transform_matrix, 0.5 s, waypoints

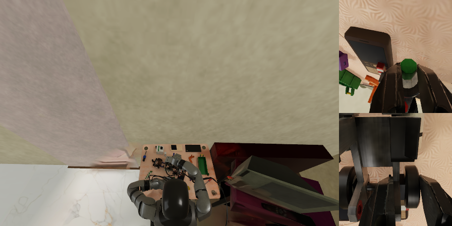R 306 -20 39, 0 -1 -100, 94 -34 0, 23. L 213 1 34, 40 -40 -82, 33 90 -28, 14. Camera -55 50 1145, 64 0 -77, 2 -100 2
right matrix: 0.340 0.940 -0.004 0.306 0.940 -0.340 -0.011 -0.020 -0.012 0.000 -1.000 0.039; gripper: 0.023
left matrix: -0.858 0.328 0.397 0.213 0.158 0.901 -0.403 0.001 -0.490 -0.283 -0.825 0.034; gripper: 0.014

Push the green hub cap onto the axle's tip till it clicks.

right gripper: 0.000
left matrix: -0.861 0.325 0.392 0.216 0.157 0.902 -0.402 0.001 -0.484 -0.284 -0.827 0.033; gripper: 0.000
